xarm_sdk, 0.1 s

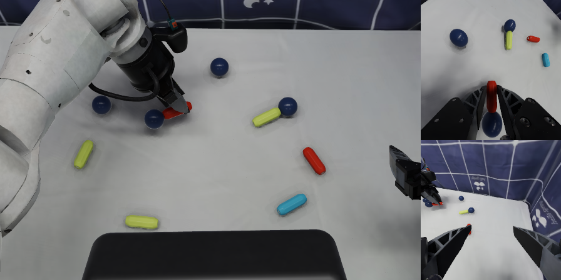R 356 -299 168, 79 23 -57, 28 -96 -1, 80. L 498 56 47, -14 -46 -88, -84 -41 35, 18. Camera -1 4 867, 47 0 -88, 1 -100 1
right.set_servo_cartesian([355.8, -299.5, 167.8, -179.0, -55.2, 15.2])
right.set_gripper_position(850)
left.set_servo_cartesian([498.4, 55.6, 46.7, 158.2, -19.3, -56.4])
left.set_gripper_position(188)

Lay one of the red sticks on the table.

left.set_servo_cartesian([479.2, 74.6, 45.1, 149.8, -18.5, -49.1])
left.set_gripper_position(0)
